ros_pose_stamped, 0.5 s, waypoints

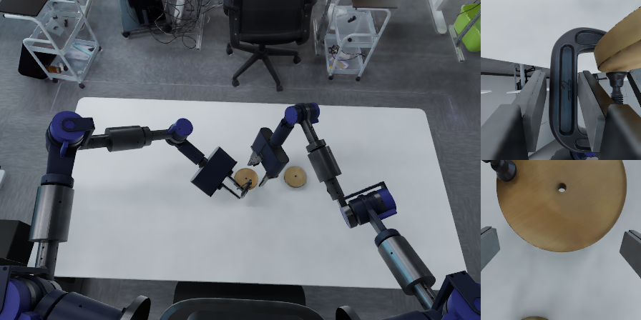R 514 -36 106, -26 31 -92, 88 46 -9, 90. L 429 23 114, -43 -76 -49, 83 -54 11, 23. Camera 17 15 1236, 44 1 -90, 5 -100 1
right_pose: {position: {x: 0.5139, y: -0.0363, z: 0.1056}, orientation: {x: -0.517, y: -0.831, z: -0.065, w: 0.195}}
right_gripper: {position: 0.0900}
left_pose: {position: {x: 0.4294, y: 0.0228, z: 0.1136}, orientation: {x: 0.773, y: 0.387, z: -0.418, w: 0.280}}
left_gripper: {position: 0.0227}

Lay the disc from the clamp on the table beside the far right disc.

right_pose: {position: {x: 0.5106, y: -0.0279, z: 0.1032}, orientation: {x: -0.518, y: -0.830, z: -0.062, w: 0.196}}
left_pose: {position: {x: 0.4268, y: 0.0222, z: 0.1133}, orientation: {x: 0.772, y: 0.385, z: -0.420, w: 0.280}}
left_gripper: {position: 0.0000}
